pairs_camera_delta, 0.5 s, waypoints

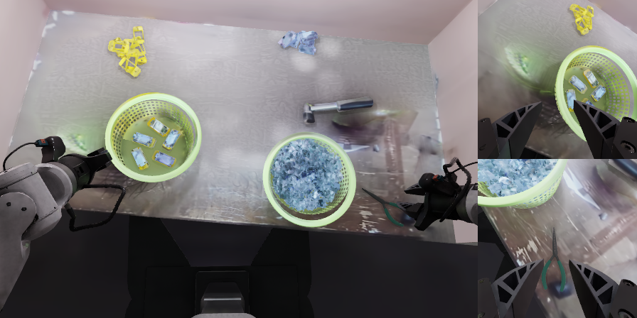R 399 97 798, -32 4 95, 62 -74 24, 35. L -318 2 752, 2 -24 97, 91 -40 -12, 54. Camera 869, 4 -27 -96

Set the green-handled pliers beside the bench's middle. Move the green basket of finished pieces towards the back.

R: position x=+2 y=+2 z=+1 rotation rx=-0.1 ry=+0.0 rz=-0.2 grip=-1 | L: position x=+4 y=-1 z=+3 rotation rx=-0.9 ry=-0.3 rz=-0.6 grip=-1
